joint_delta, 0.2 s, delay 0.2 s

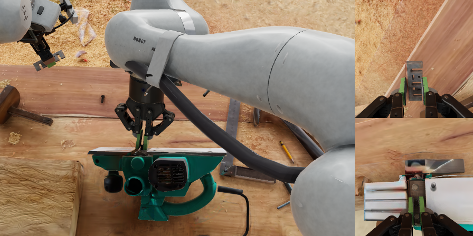R joints 7 46 30 -84 4 96 44, 452 71 100, -61 9 -79, -16 -99 1, 10. L joints -6 38 10 -94 -10 132 66, 689 340 70, 1 -3 -100, -83 -56 0, 29. Camera 174 -15 865, 41 1 -91, 4 -100 0

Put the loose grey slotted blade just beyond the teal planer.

R434456542402529585342490 L482423517479527437444480
